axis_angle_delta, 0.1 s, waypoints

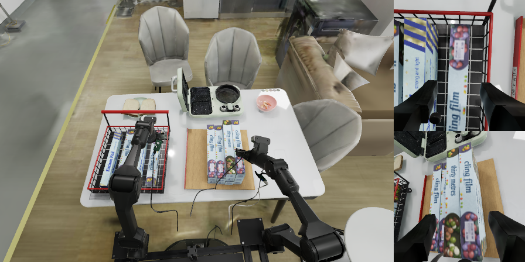R 321 -198 237, 67 24 -70, -2 -94 -34, 68. L 451 246 160, 32 3 -95, -5 -100 -5, 54. Camera -118 30 1055, 57 -1 -82, -4 -100 -1

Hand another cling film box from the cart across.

right position: 0.0 0.0 0.0; rotation: 0.01 0.66 -0.75 0.3
left position: 0.1 0.1 -0.2; rotation: 0.91 0.25 -0.32 0.2; gripper: 5.4
